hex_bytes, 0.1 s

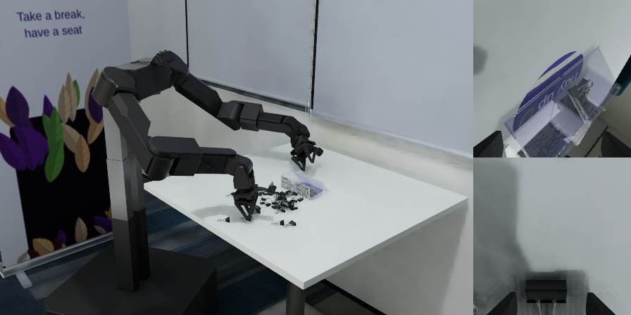R 43 777 1560, 13 99 -4, -25 0 -97, 41. L 293 744 1950, 13 56 -82, 50 -75 -44, 60. Camera 802, 0 34 94, 100 0 0

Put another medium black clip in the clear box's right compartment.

7FC80281B80080080095E800800800800800800651
